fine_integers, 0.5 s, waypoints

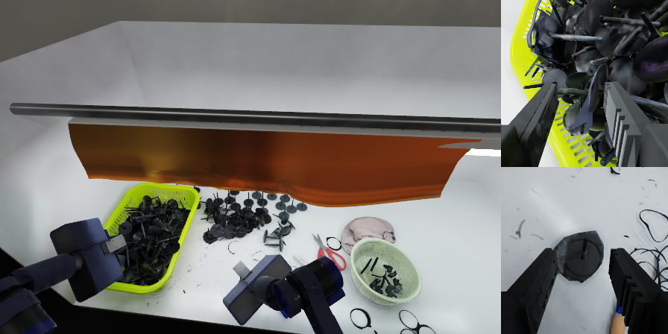R 568 11 71, 47 23 -85, 66 -73 16, 29. L 629 333 154, 71 -6 -70, -65 -45 -62, 26. Base. Camera 292 -1 698, 76 0 -65, -1 -100 0
56794,1129,7067,-27612,-11340,-8366,2950,62911,33350,15432,-21969,14009,-9763,2643,0,0,0

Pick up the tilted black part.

58311,1690,4405,-27604,-11274,-8432,0,57892,28526,18320,-23313,14169,-11969,7400,1,0,-14
